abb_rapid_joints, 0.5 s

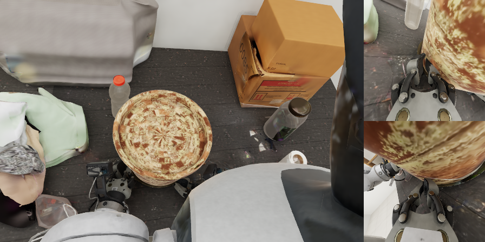R joints -105 -74 57 -93 -66 -25 -4, 244 67 51, 52 84 -15, 67 -52 -53, 0. L joints 90 -35 -27 -102 15 16 47, 315 225 55, 93 -23 -27, -11 -91 40, 0. Camera -1 204 855, 51 -18 -84, -9 -98 16
T_ROB_R: MoveAbsJ [-105.4,-73.6,57.3,-93.4,-66.1,-25.5,-3.7], vmax, fine, tool0;
T_ROB_R: g_MoveTo 0.0;
T_ROB_L: MoveAbsJ [90.1,-35.1,-27.1,-101.8,15.3,16.4,46.8], vmax, fine, tool0;
T_ROB_L: g_MoveTo 0.0;

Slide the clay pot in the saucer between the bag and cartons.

T_ROB_R: MoveAbsJ [-106.5,-73.8,58.5,-97.1,-65.0,-23.9,-1.9], vmax, fine, tool0;
T_ROB_L: MoveAbsJ [89.2,-33.8,-27.4,-106.6,15.0,18.8,44.8], vmax, fine, tool0;
